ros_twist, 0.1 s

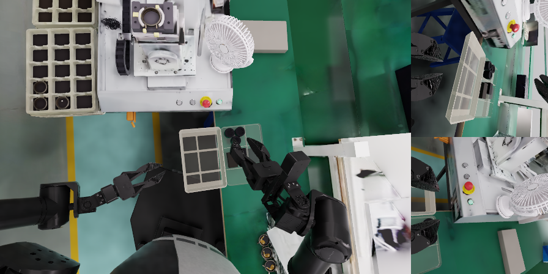R 376 -54 210, 58 50 -65, 40 -86 -31, 47. L 207 164 57, 65 -67 -36, -71 -70 0, 19. Camera 279 79 884, 11 -4 -99, 31 -95 7

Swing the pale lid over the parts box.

right_twist: {linear: {x: -0.007, y: -0.011, z: -0.014}, angular: {x: -0.07, y: 0.01, z: 0.03}}
right_gripper: {position: 0.047}
left_twist: {linear: {x: 0.022, y: -0.115, z: -0.066}, angular: {x: -0.12, y: -0.02, z: -0.01}}
left_gripper: {position: 0.012}
